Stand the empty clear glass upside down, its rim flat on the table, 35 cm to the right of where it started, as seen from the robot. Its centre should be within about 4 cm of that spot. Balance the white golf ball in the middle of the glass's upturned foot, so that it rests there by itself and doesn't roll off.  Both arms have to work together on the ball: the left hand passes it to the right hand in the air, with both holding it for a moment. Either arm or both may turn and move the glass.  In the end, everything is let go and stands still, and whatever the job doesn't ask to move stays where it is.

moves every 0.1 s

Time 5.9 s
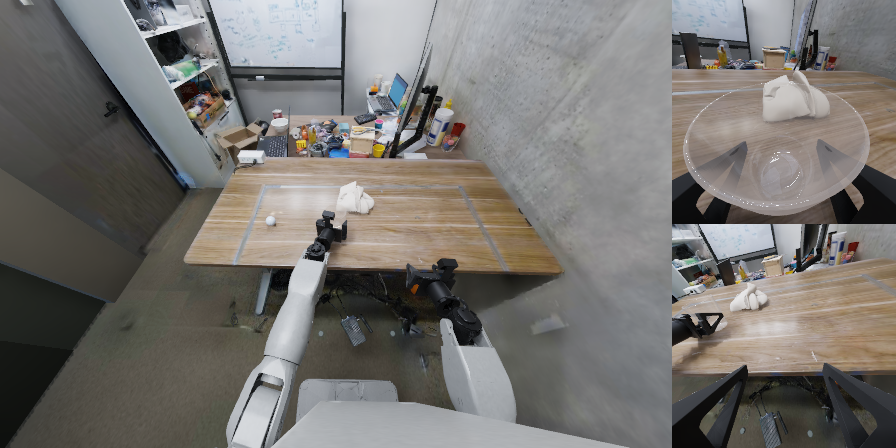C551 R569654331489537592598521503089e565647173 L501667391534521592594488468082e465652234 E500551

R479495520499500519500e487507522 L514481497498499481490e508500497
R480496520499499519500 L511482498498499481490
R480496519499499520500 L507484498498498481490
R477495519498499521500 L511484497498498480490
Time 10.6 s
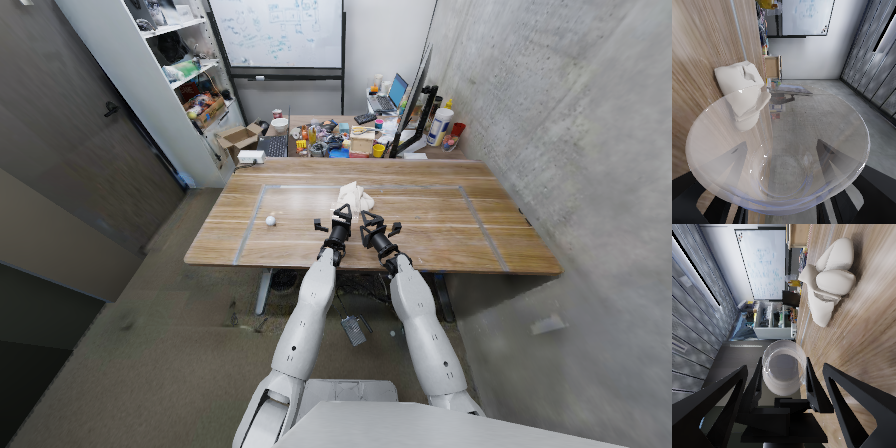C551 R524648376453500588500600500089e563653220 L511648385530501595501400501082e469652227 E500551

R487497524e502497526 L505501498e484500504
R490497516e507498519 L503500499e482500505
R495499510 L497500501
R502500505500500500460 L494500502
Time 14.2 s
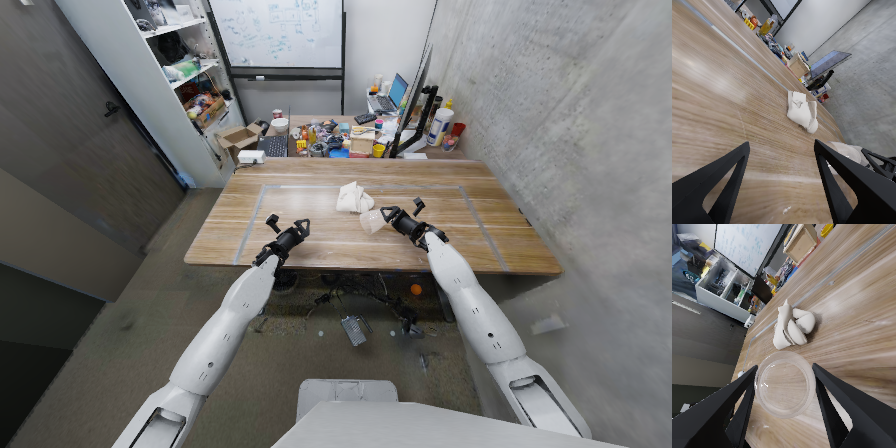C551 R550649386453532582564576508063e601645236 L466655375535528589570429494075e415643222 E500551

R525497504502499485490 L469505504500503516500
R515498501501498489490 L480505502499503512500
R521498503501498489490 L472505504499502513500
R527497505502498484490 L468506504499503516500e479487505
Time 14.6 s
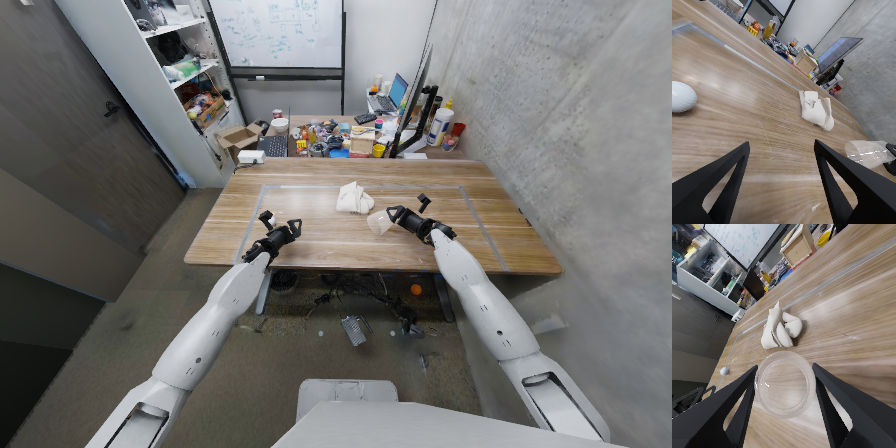C551 R556649386455539580576564511063e608642238 L457657376533534588582443491075e407639224 E500551

R520496504502499489490 L478505502499502511500e487491503
R525495505502500488490 L472504504500502512500
R527498504502498484490 L469506504500503516500
R531496505502497481490 L462507504499504520500
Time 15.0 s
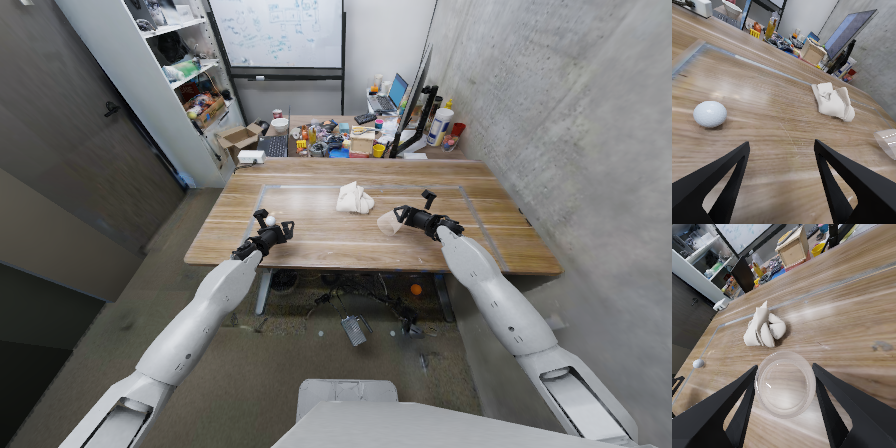C551 R564650387461547579587547515063e616638240 L447659377530540587591461487076e400634226 E500551

R534496505502497481490 L456506506499503520500
R526493506502499488490 L472502504500502512500
R524494505502499489490 L475503503500502512500
R526498504502498485490 L472506503499504516500
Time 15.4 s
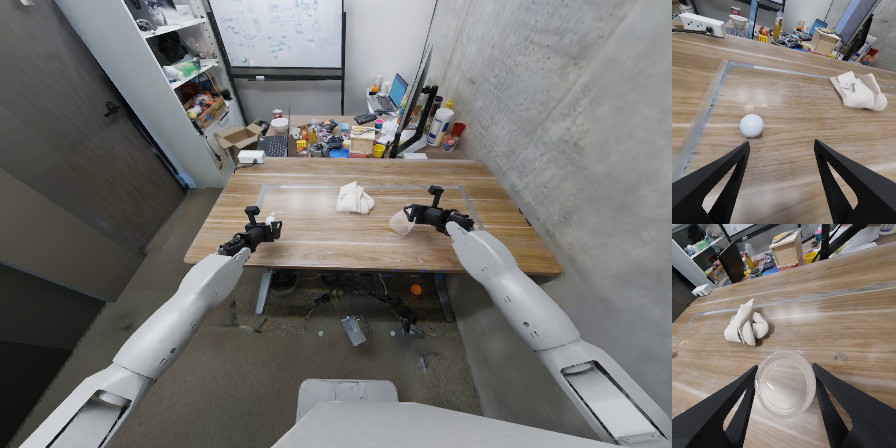C551 R574648388468552579594528519063e625632242 L435661379524546586597480483076e392627228 E500551

R520498504501499489490 L479506502499503511500
R524499504501499489490 L472500505500501510500e491491502
R529497506503499486490 L475501504500501511500e492492502
R522498504502499489490 L485504501499501508500
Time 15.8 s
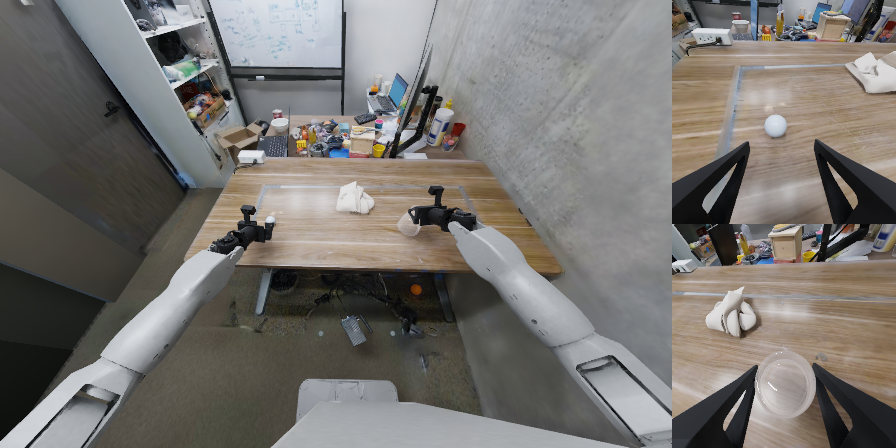C551 R580649388474557578596512523063e631627244 L426662381519549585598495481076e388624230 E500551

R522502504501501491490 L489504500499501505500
R518506504501500491490 L489502501500501505500
R514507503501500493490 L492501500500501504500
R511506502501501497490 L495501500
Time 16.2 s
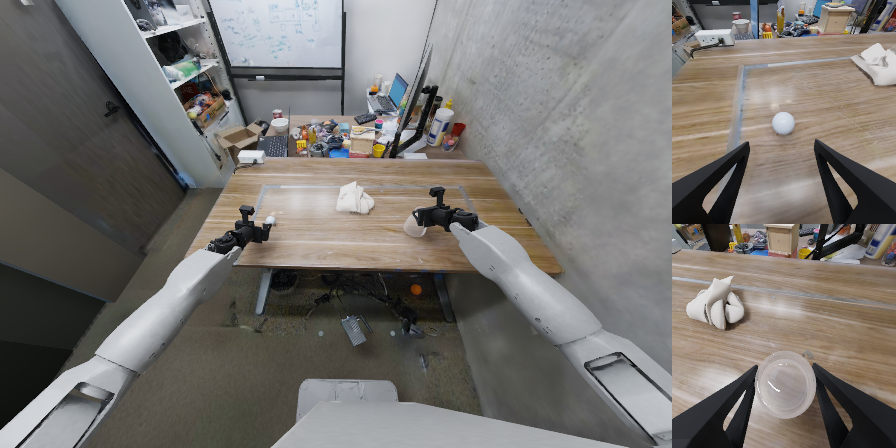C551 R584652389478559578597504525063e633624245 L423662381518550585598500480076e386622230 E500551

R510505503502501498490 L498501500
R508506502e507494500
R507508501e506494500
R508504502
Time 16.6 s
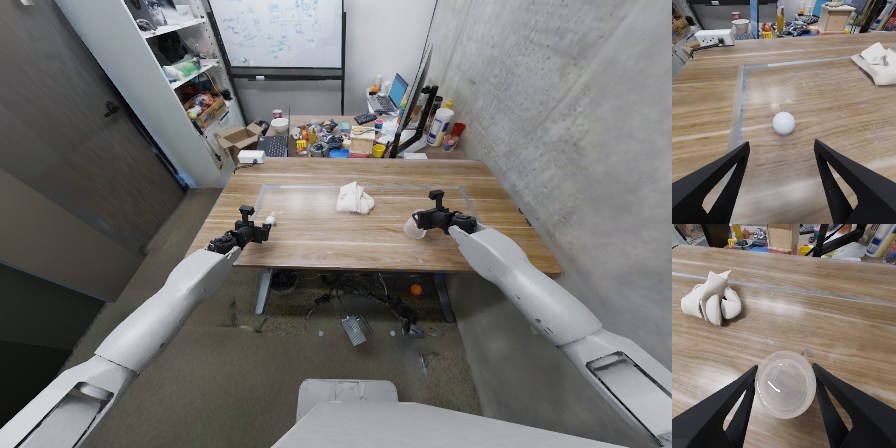C551 R585655389478559578597502525063e634624244 L423662381518550585598500480076e386622230 E500551

R508502504502502498490
R506504503
R505503502
R506502501
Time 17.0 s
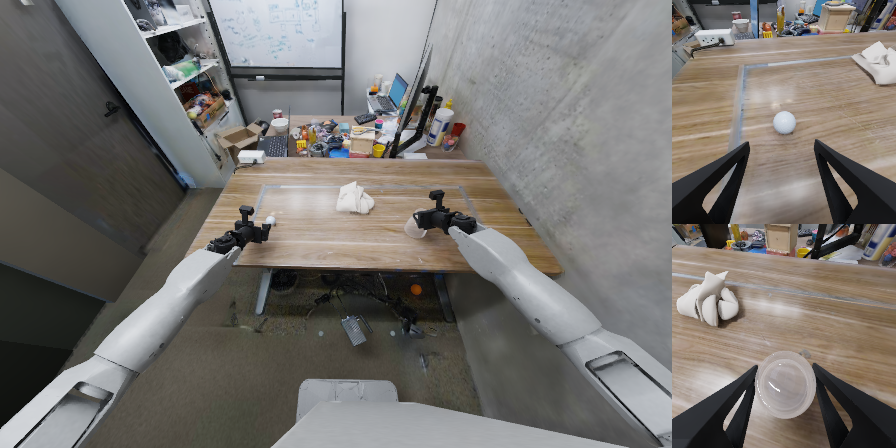C551 R586656389479558579597501525063e634624244 L423663381517550585598500480076e386622230 E500551

R506502500
R506502500
R504502500
R504502500
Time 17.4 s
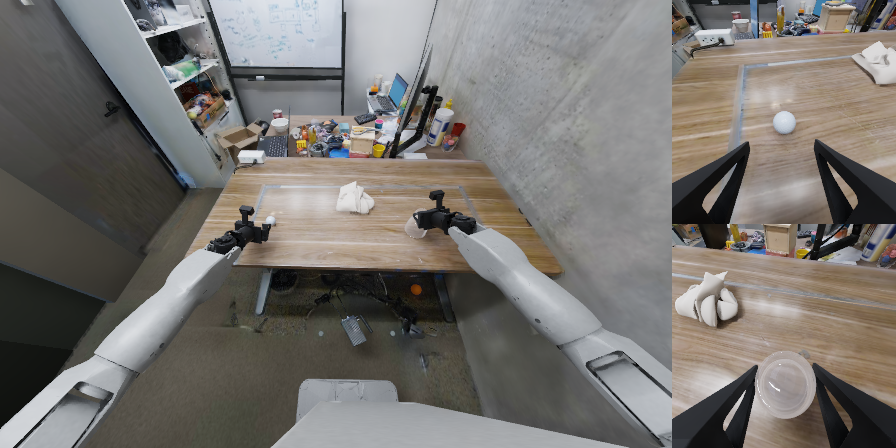C551 R586656390480557579597501524063e635623244 L423663381518550585598500480076e386622230 E500551

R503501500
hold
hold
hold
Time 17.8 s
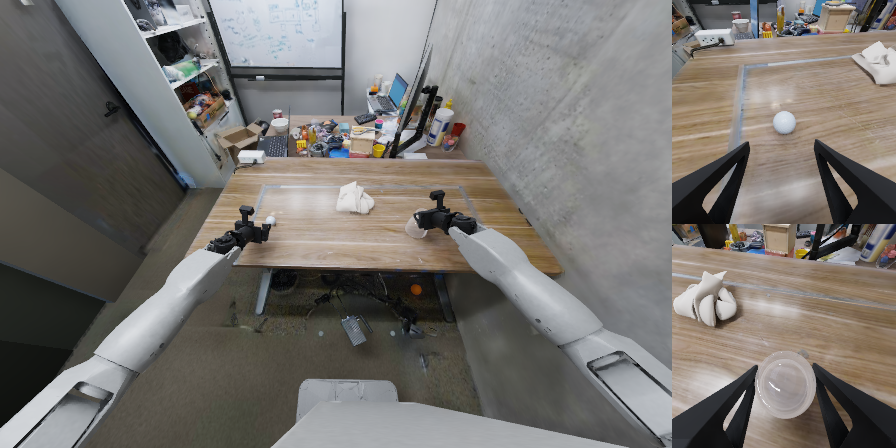C551 R587656390480557579597500524063e635623244 L423663381518550585598500480076e386622230 E500551

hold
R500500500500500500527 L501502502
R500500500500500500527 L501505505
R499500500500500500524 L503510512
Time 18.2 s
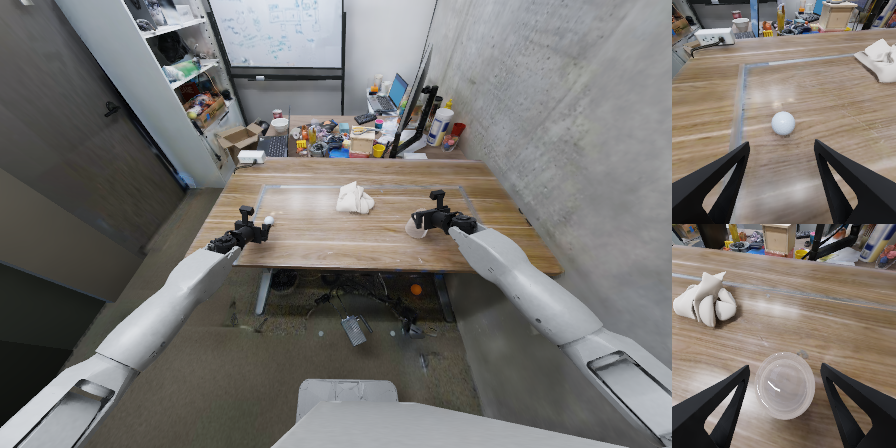C551 R587655390480557580597500524086e635623244 L422664382517550585598501480076e387622232 E500551

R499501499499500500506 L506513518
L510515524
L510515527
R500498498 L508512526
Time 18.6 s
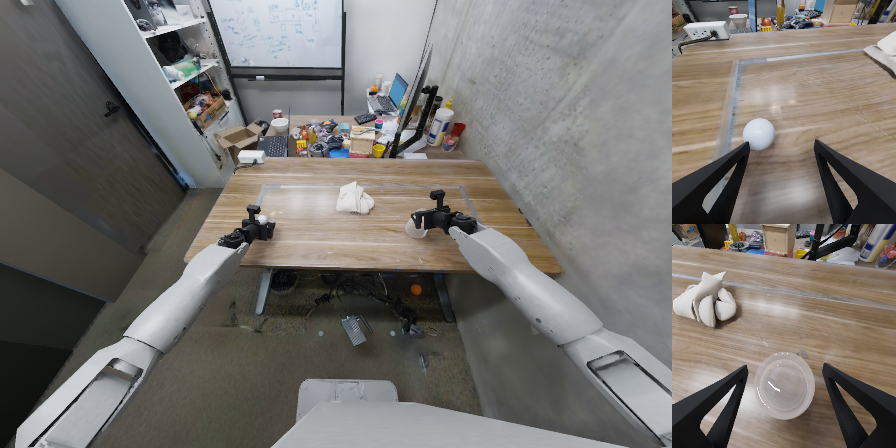C551 R587655390480557579597500524088e635623244 L424671389517551585598502479076e392625238 E500551

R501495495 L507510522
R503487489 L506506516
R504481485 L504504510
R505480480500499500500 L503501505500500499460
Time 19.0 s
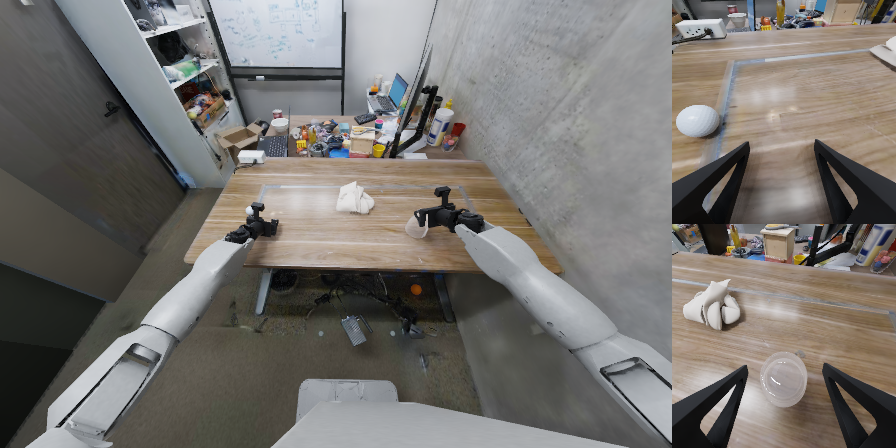C551 R588649387480557580597500524088e637622243 L425674396517550585598501480076e397627244 E500551

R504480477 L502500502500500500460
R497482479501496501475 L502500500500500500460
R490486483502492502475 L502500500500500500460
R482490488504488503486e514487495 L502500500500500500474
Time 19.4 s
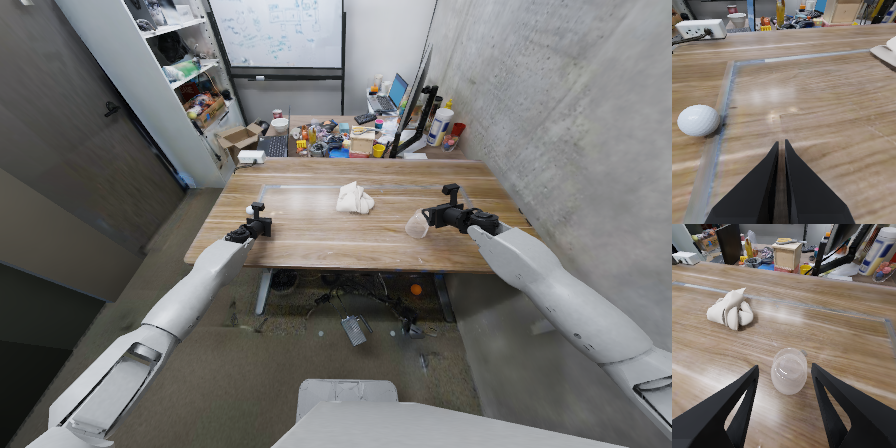C551 R587640381475554580596502529062e643618237 L425674396517550585598501480008e397627245 E500551

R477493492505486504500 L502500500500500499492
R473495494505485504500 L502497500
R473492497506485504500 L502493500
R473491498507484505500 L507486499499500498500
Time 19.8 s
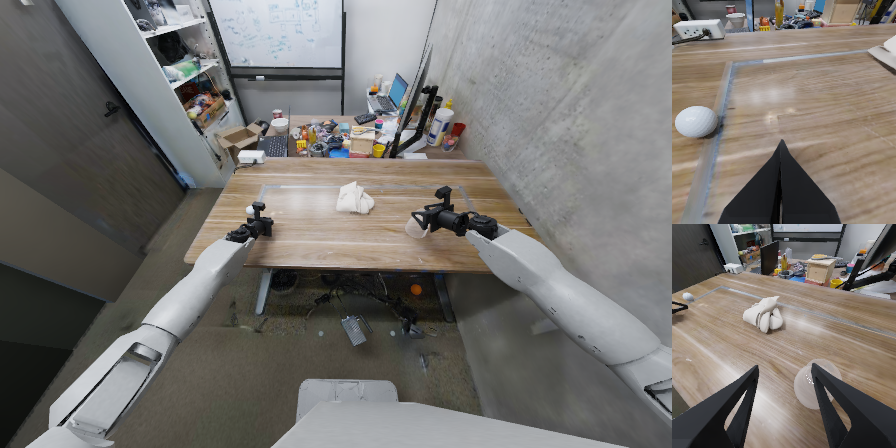C551 R573637377451544575585505553062e646615238 L427672396518551584598500479000e397627245 E500551

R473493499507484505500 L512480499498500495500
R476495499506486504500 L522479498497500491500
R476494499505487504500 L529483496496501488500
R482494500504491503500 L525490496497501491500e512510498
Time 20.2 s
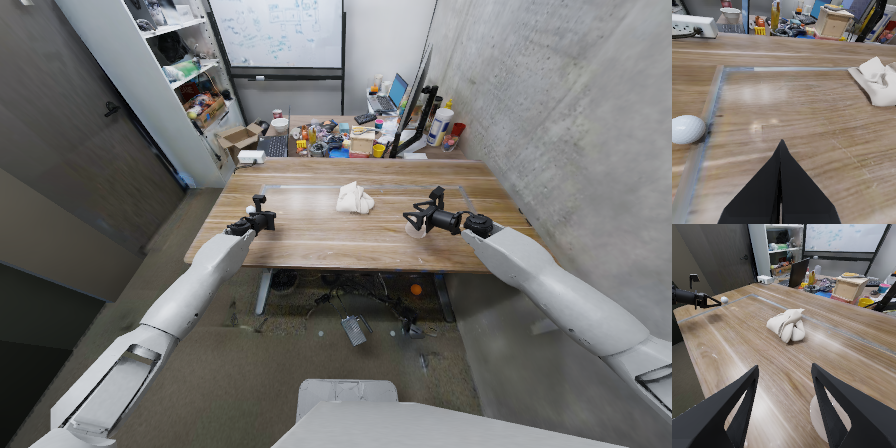C551 R565635376435536567573505568062e645614240 L433665396523551583597489480000e398627245 E500551

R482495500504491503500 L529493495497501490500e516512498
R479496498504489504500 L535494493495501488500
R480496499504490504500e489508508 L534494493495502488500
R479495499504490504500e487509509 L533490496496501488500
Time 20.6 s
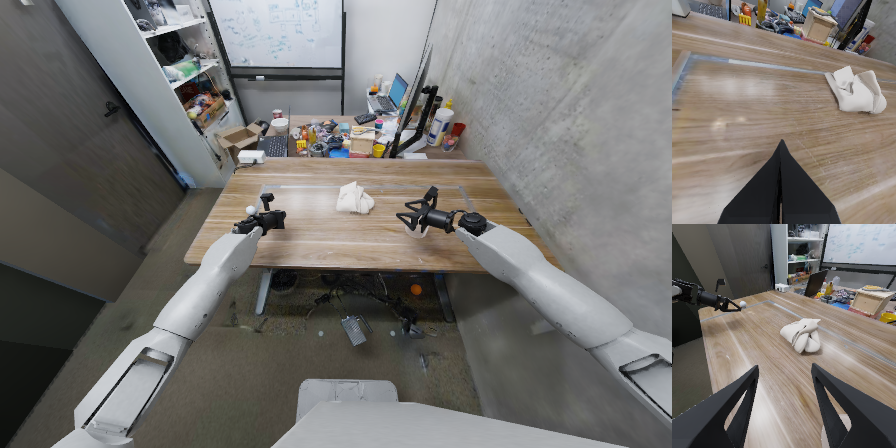C551 R556634375423528558561504579062e642616244 L447661393534552578594471479000e404632245 E500551

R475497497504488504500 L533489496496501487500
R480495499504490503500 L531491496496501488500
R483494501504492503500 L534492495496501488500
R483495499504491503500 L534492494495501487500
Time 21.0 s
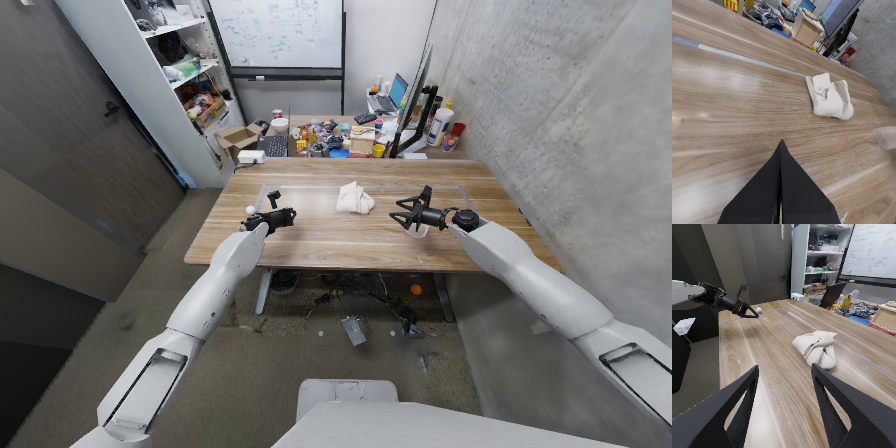C551 R549632374415521548549501587062e639618248 L459657392543550575587455480000e411635245 E500551

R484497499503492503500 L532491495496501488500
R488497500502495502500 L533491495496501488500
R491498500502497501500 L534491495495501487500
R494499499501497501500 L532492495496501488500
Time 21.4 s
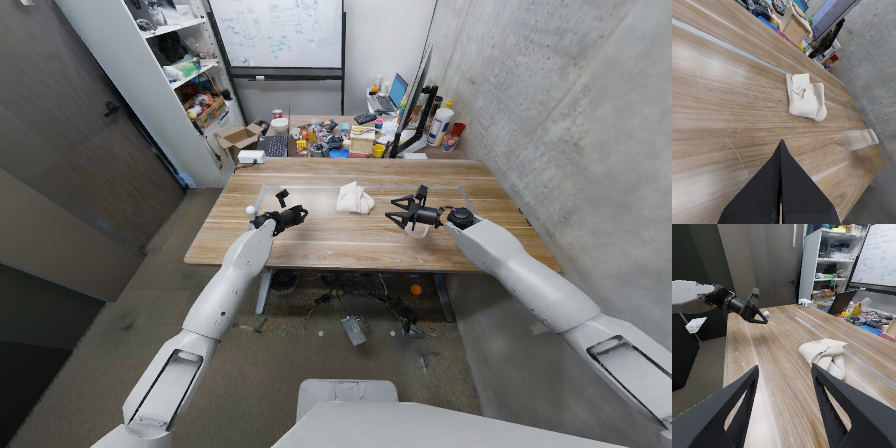C551 R545631374411518542543500590062e636619250 L472654390553547571577439483000e418639246 E500551

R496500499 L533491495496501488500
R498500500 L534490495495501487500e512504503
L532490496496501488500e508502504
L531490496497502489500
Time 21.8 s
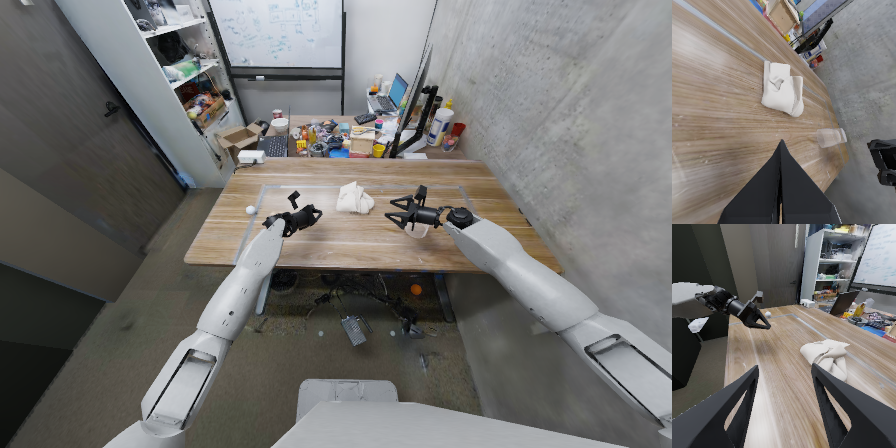C551 R545631374411517541542500591062e636619251 L485651387562541567565426486000e425642246 E500551

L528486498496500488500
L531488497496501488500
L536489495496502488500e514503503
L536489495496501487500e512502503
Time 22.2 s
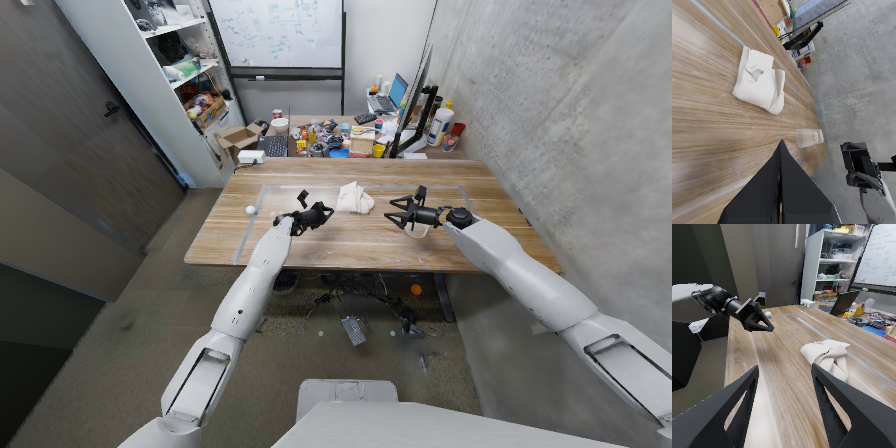C551 R545631374411517541542500591062e636619251 L498647386569534564551415490000e432644247 E500551

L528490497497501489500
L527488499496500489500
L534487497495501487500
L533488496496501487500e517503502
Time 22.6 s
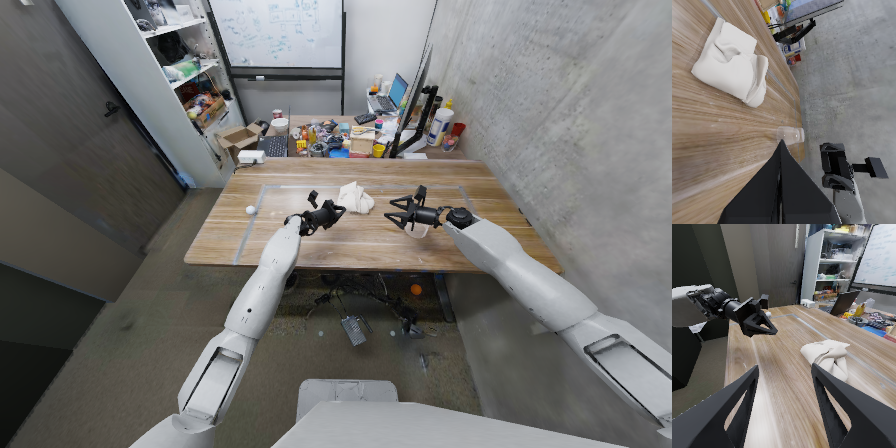C551 R545631374411517541542500591062e636619251 L510642384575526561536407495000e439645248 E500551

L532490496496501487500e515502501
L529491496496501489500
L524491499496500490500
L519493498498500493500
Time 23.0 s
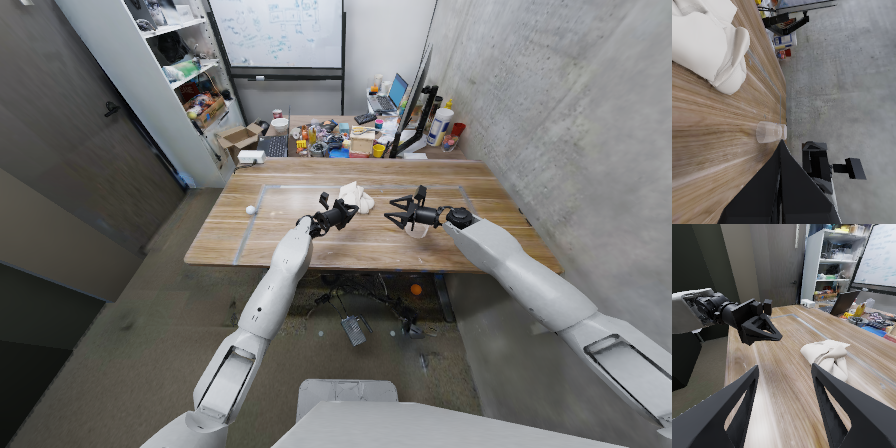C551 R544631374411517541542500591062e636619251 L521639383579518559522402500000e445646248 E500551

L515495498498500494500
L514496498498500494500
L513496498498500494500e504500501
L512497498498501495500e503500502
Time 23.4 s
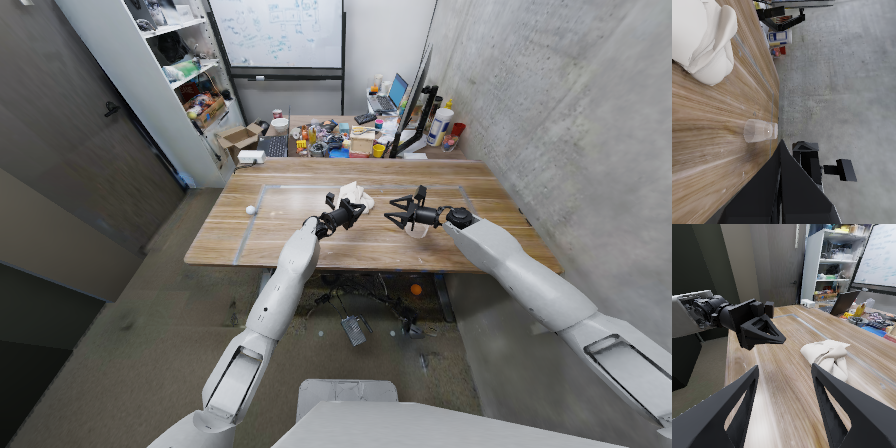C551 R544631374411517541542500591062e636619251 L527637382580513558514401502000e449647248 E500551

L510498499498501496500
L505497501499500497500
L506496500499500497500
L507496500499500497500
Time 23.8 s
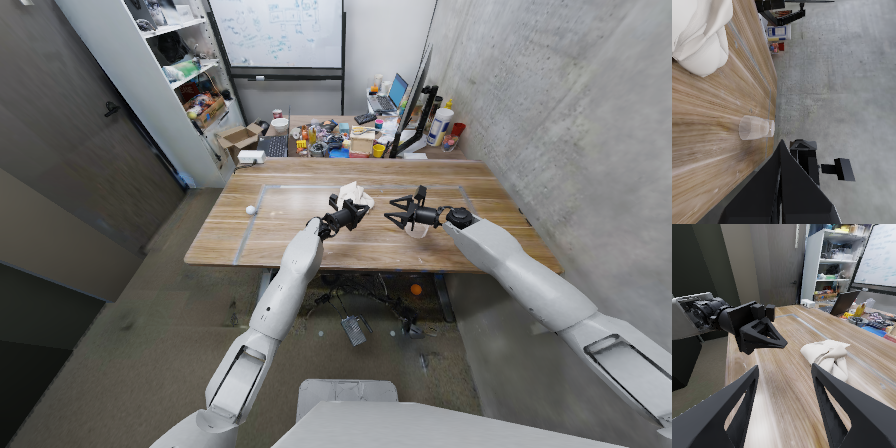C551 R544631374411517541542500591062e636619251 L530636381581511557511401504000e451647248 E500551

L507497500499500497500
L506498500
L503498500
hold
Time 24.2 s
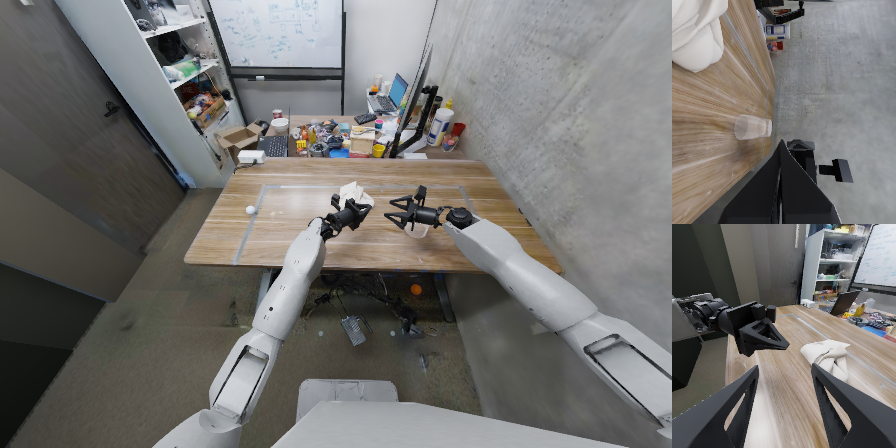C551 R544631374411517541542500591062e636619251 L531636381581510557509400504000e452647248 E500551

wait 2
L493500501500499501540
L487502502500499503540
L475504503502498507540
L462506505503497511540
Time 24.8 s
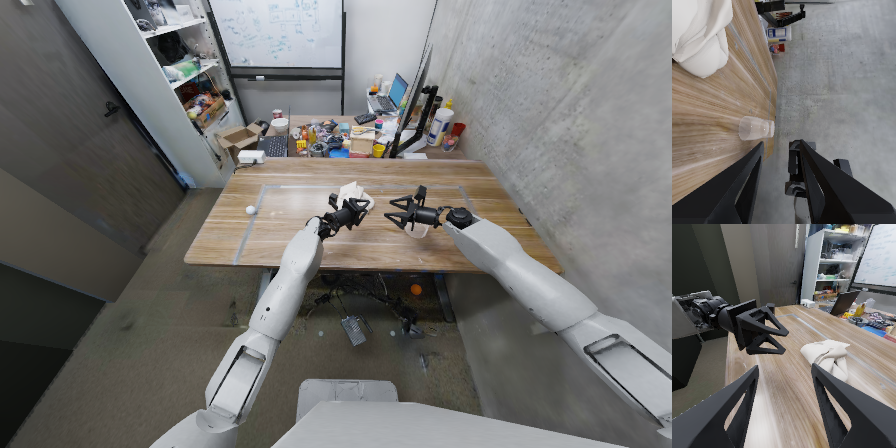C551 R544631374411517541542500591062e636619251 L527636382580513559514401503049e449647248 E500551

L465505504502497510534
L467505503502498510519
L466506503502498511506
L462506503503498512500
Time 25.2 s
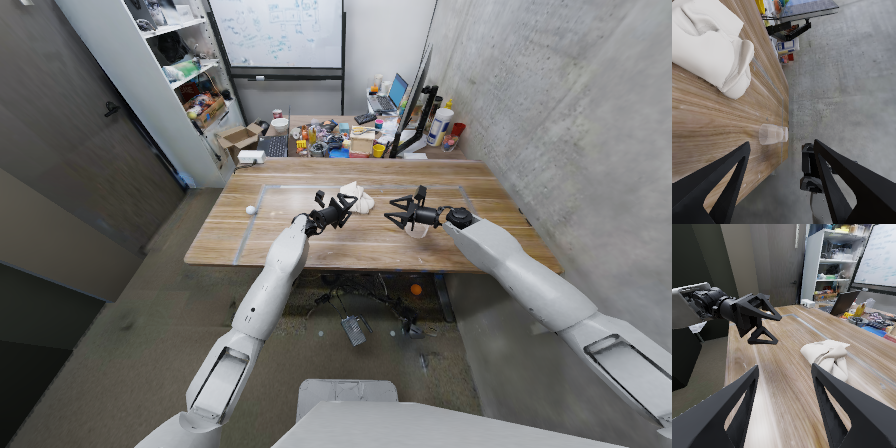C551 R544631374411517541542500591062e636619251 L516637383576521561526403501074e441646248 E500551

L470505503502498509500
L469504503502498509500
L467505502502498510500
L462505503502498512500
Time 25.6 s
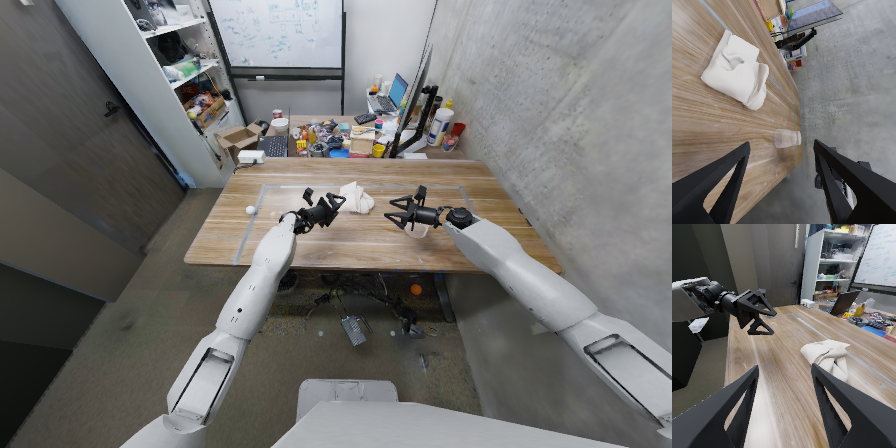C551 R544631374411517541542500591062e636619251 L502639385570530564540409498075e432644248 E500551

L469505503501498509500e474492499
L469504503502498509500e474491499
L467504503503498511500
L461504504503497512500
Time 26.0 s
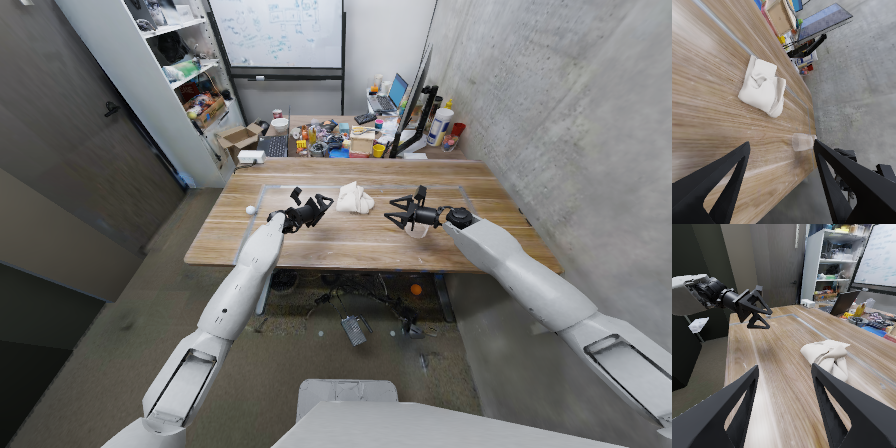C551 R544631374411517541542500591062e636619251 L490642386564537567553415497075e423641247 E500551

L471503503502498508500
L471503503502498508500
L466504503502498511500
L461504503503498512500
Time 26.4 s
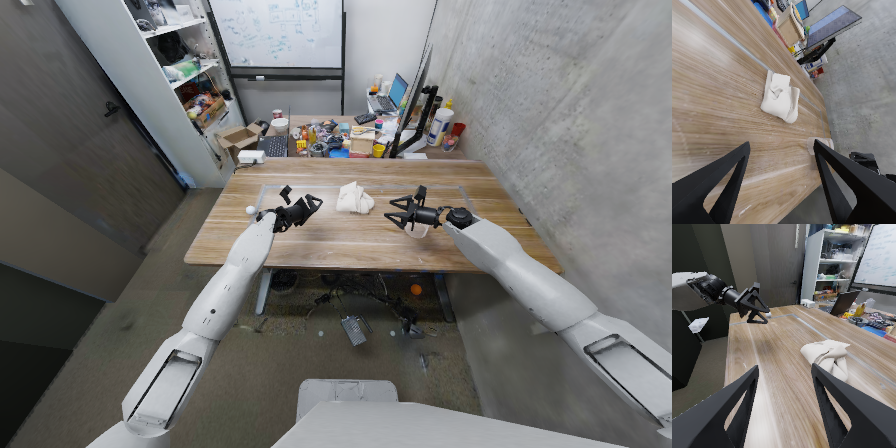C551 R544631374411517541542500591062e636619251 L478643387556543570564423496075e416638247 E500551

L470502503502498509500
L471503503502498509500
L468504503502498510500
L462505503503497512500
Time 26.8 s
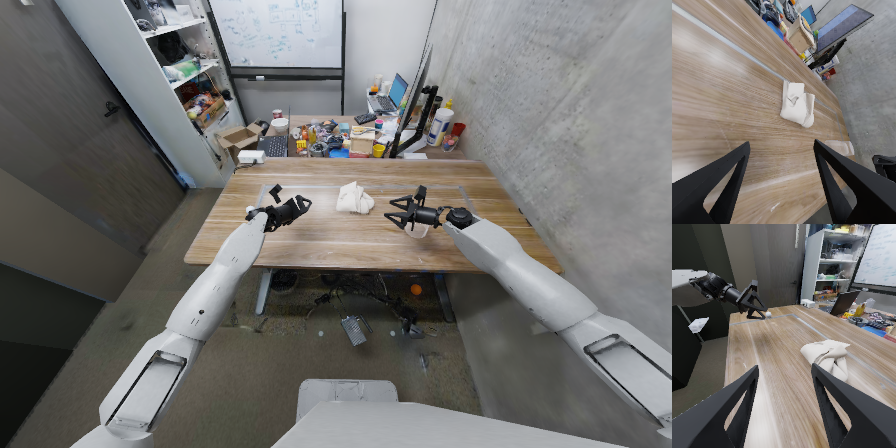C551 R544631374411517541542500591062e636619251 L467645389548548573574432496075e409635246 E500551

L470502503502498509500
L470503502502498508500
L467503503502498510500
L461505503502497512500
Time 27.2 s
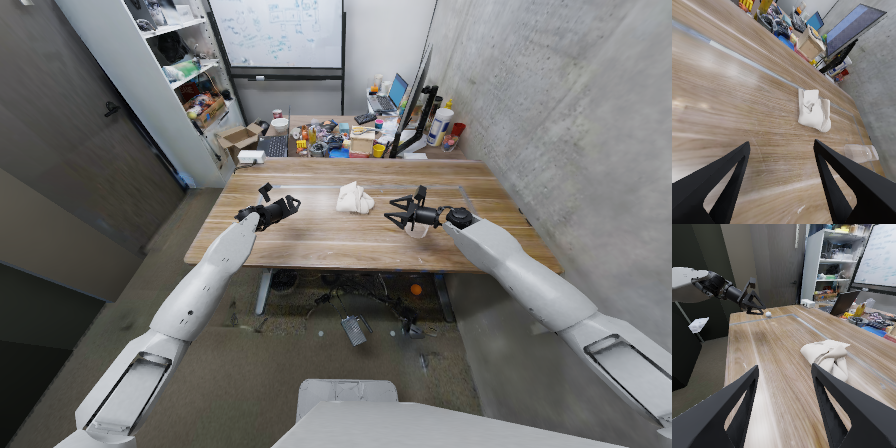C551 R544631374411517541542500591062e636619251 L455646390540551576582443496075e403631245 E500551

L469504502501498509500
L470504502502498508500
L467504503503498510500
L462506503502498512500
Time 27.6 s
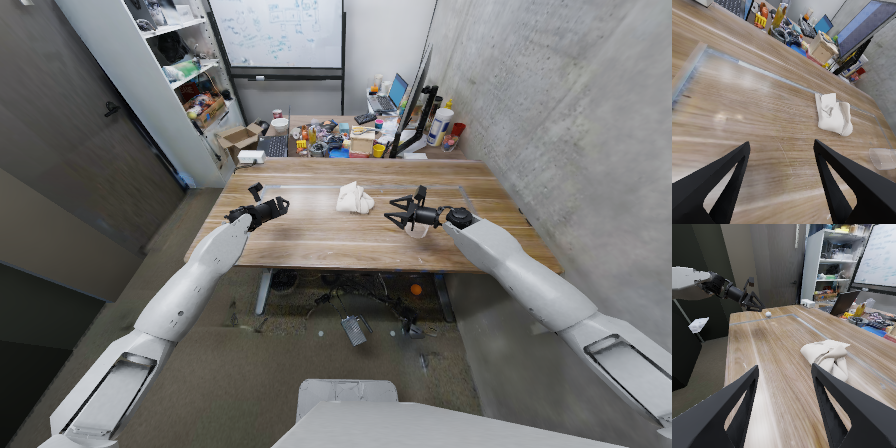C551 R544631374411517541542500591062e636619251 L443648391531553579589454496075e398628244 E500551

L470503502501498509500
L469502503502498509500
L467502504503498510500
L463505504502497511500
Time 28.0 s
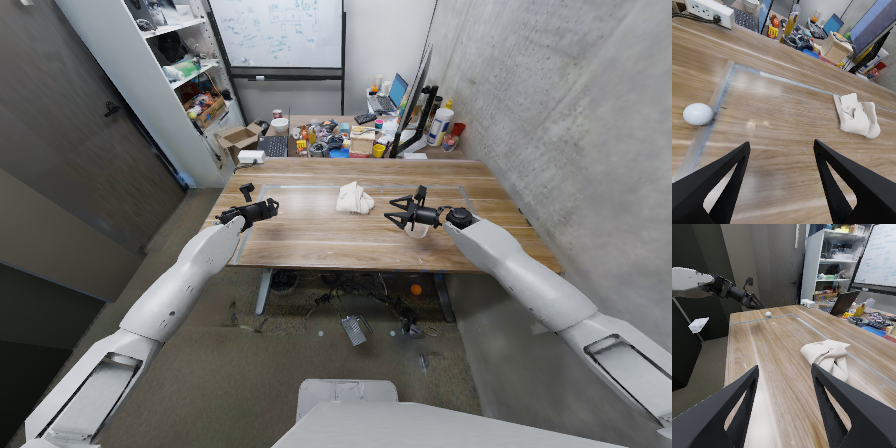C551 R544631374411517541542500591062e636619251 L433649393523554581594465497075e393624243 E500551

L470503502501497509500
L470501503502498509500
L467502503503498510500
L461504504502497512500e493494497
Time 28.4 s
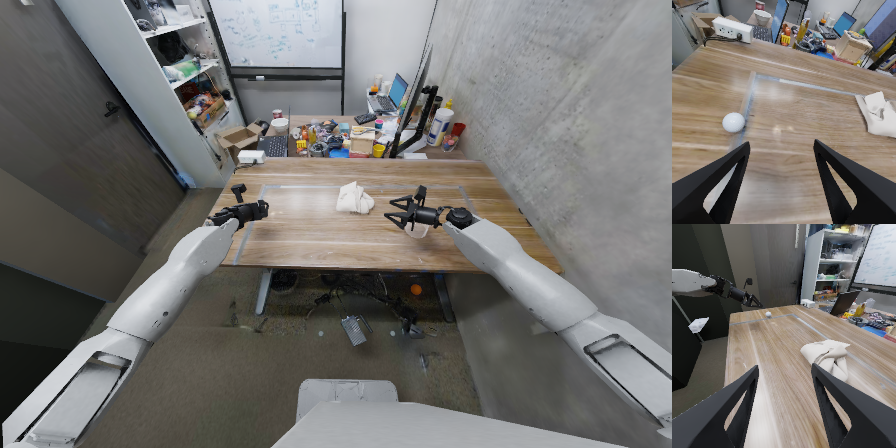C551 R544631374411517541542500591062e636619251 L419651394511553584598480500075e389621242 E500551

L469502502501498509500e496497498
L473506502501498507500
L473511501502499508500
L469513501502498510500
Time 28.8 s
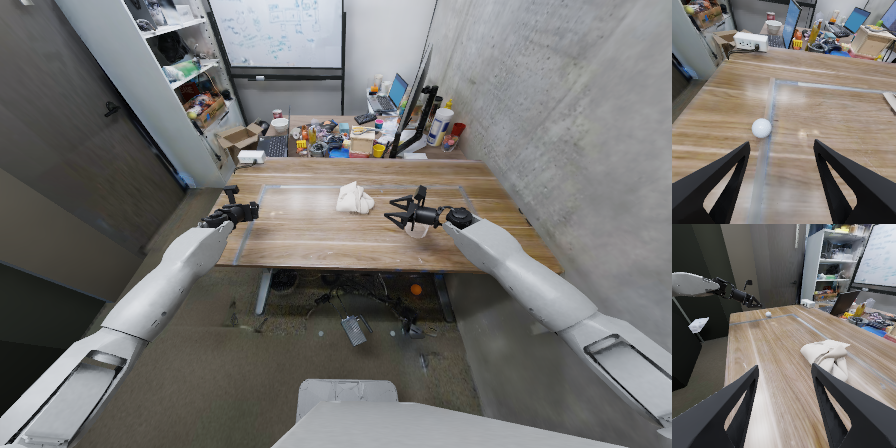C551 R544631374411517541542500591062e636619251 L409652396504552586600490501075e388620242 E500551

L477506501501498506500
L485507501500499504500
L489511501500499503500
L490511501501499503500
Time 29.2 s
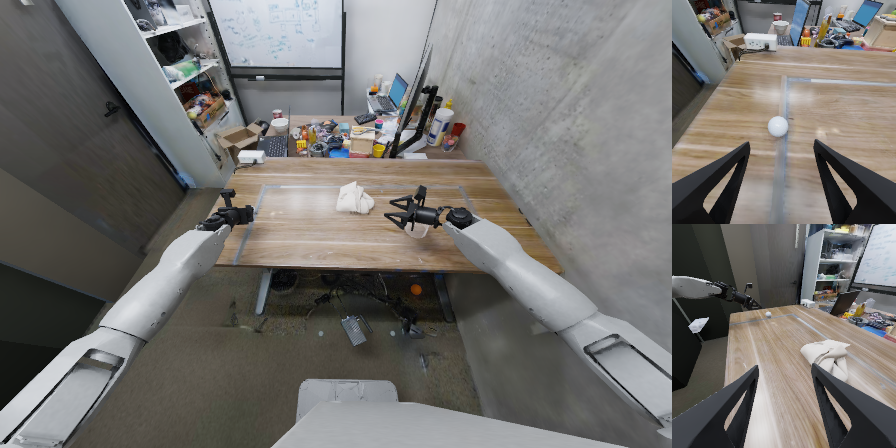C551 R544631374411517541542500591062e636619251 L401657396498551586600498504075e387619242 E500551

L491509501
L494507500500500502500
L496505500
L498504500
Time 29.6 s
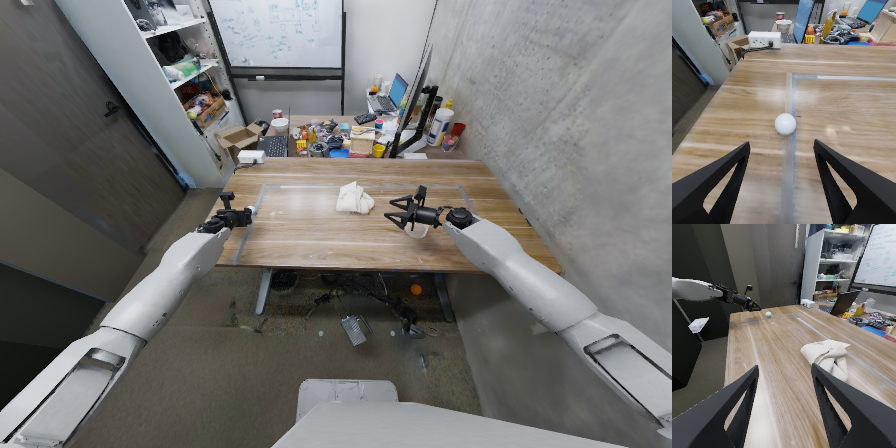C551 R544631374411517541542500591062e636619251 L399660396496551586600500504075e387619242 E500551

L499505501
L500507501
L501508500
L501504500
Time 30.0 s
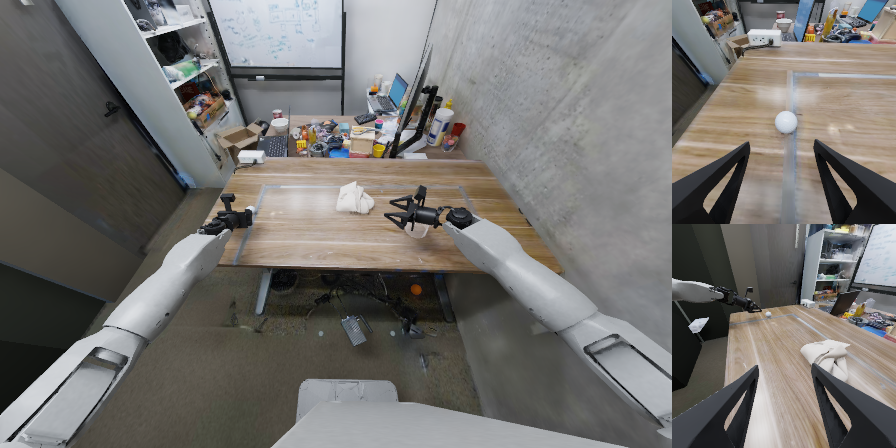C551 R544631374411517541542500591062e636619251 L399662396496551586600500504075e388620242 E500551

hold
hold
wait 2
L500502503
L500505506
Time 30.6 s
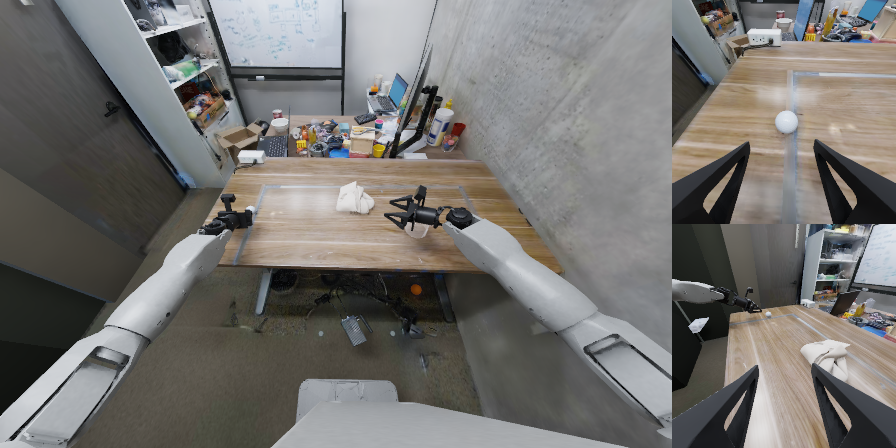C551 R544631374411517541542500591062e636619251 L398663397496551586600501504075e389620243 E500551

L502510513
L504513519
L504513522
L503510522
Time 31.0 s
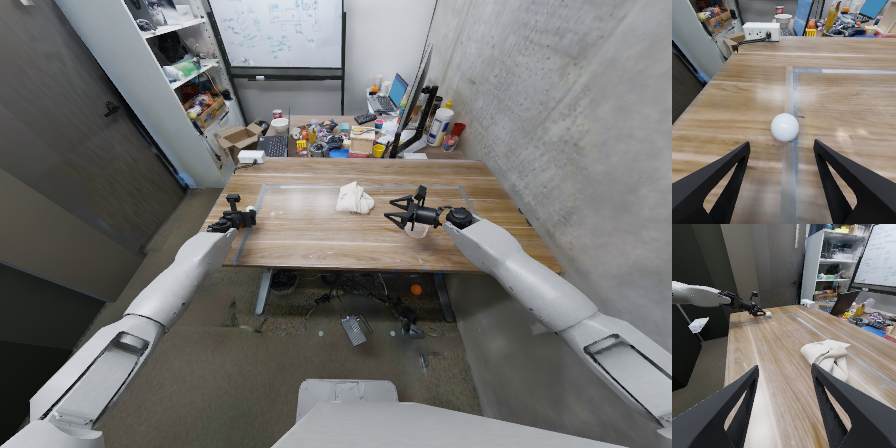C551 R544631374411517541542500591062e636619251 L399669402496551586600501504075e393622248 E500551

L501507519
L500503512
L500502509
L500504509
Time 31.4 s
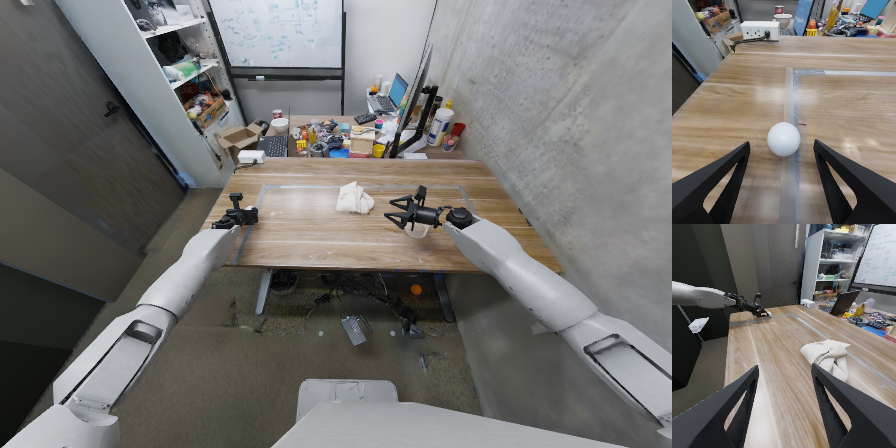C551 R544631374411517541542500591062e636619251 L399672408496551586600501504075e397622254 E500551

L500504509
L502502509
L501502508
L500501505
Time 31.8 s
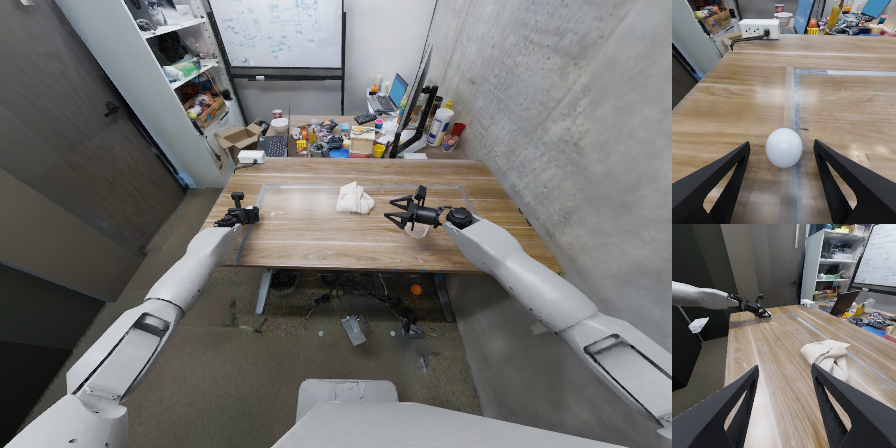C551 R544631374411517541542500591062e636619251 L399673410496551586600500504075e400622257 E500551

L501501505
L501502506
L501501505
L501499503
